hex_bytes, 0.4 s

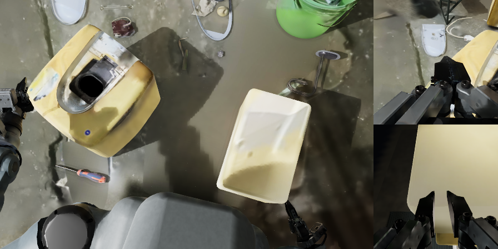R 332 1201 -6, -40 -10 91, -4 100 9, 16. L -483 1009 353, -3 42 91, 100 0 3, 0. Camera 1443, 0 98 21, 100 0 0

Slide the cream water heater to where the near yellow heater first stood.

8347FD7E38028057F7D88800800800800800800FFF
